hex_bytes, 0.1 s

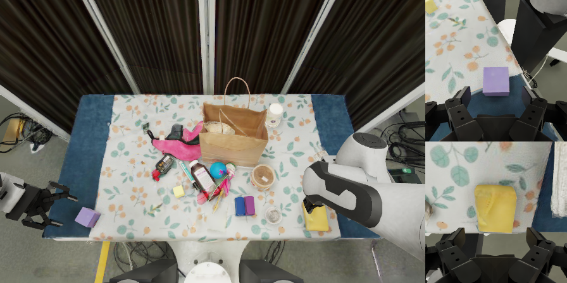R 350 789 80, 0 92 -38, 100 0 1, 85. L -488 772 77, 52 82 -22, -40 2 -91, 72. Camera 872, -1 92 38, 100 2 0

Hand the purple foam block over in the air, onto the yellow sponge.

8008008008008008000108007FD7FA800800800284
